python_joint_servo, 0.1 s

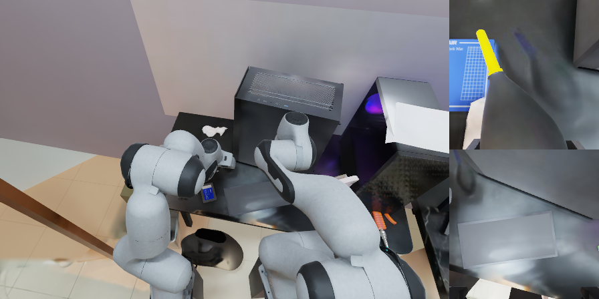R joints -1 -39 -1 -158 1 120 45, 330 -234 309, 1 2 -100, -2 -100 -2, 78. L joints -28 20 5 -141 10 177 26, 481 18 87, 26 -7 -96, -25 -97 0, 42. Camera -157 12 1159, 56 -4 -83, -7 -100 -1
right.servo_j([-0.009, -0.673, -0.016, -2.763, 0.009, 2.095, 0.783])
right.gripper.move(0.078)
left.servo_j([-0.492, 0.349, 0.089, -2.466, 0.179, 3.083, 0.451])
left.gripper.move(0.042)

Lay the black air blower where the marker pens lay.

left.servo_j([-0.513, 0.306, 0.141, -2.545, 0.200, 3.122, 0.432])
left.gripper.move(0.031)
